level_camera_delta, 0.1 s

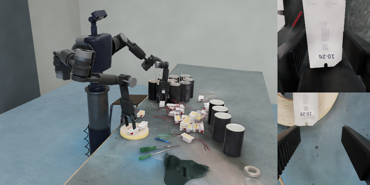R -51 775 1506, 13 98 15, 76 0 -64, 53. L 200 862 2099, -8 100 0, -98 -8 16, 42. Camera 885, 0 34 94, 100 0 0

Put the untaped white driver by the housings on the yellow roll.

R500500500500500500501 L498483497500500501494
